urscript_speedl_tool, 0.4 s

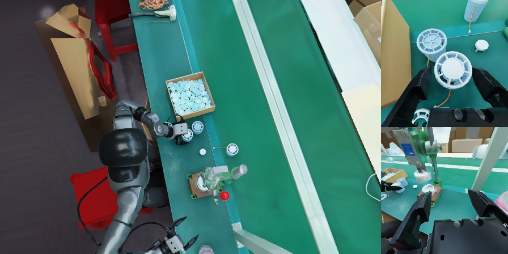R 1 1016 -96, 78 25 58, 59 6 -81, 72. L -15 1158 304, 74 67 6, 8 0 -100, 71. Camera 1196, 0 96 28, 100 0 0

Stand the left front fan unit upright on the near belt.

speedl(in_tool([0.000, 0.000, 0.000, 0.00, 0.00, 0.00]), a=5) # right
rq_move(23) # right
speedl(in_tool([-0.004, -0.003, 0.003, 0.01, 0.00, 0.00]), a=5) # left
rq_move(126) # left
